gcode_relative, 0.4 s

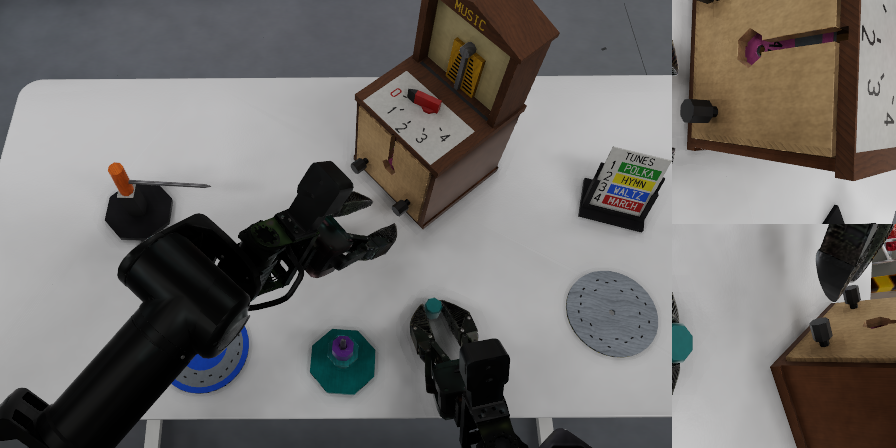R 413 -138 15, 88 17 -45, 19 -98 -1, 23. L 533 -60 76, 53 -63 -57, -77 -64 0, 45. Camera 139 -4 858, 44 1 -90, 0 -100 -1

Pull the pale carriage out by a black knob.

T1 G91 G1 X0.0 Y0.0 Z0.0 A0.0 B0.0 C0.0 S0.0
T2 G91 G1 X11.7 Y-13.8 Z-13.0 A-0.1 B0.4 C0.1 S38.0
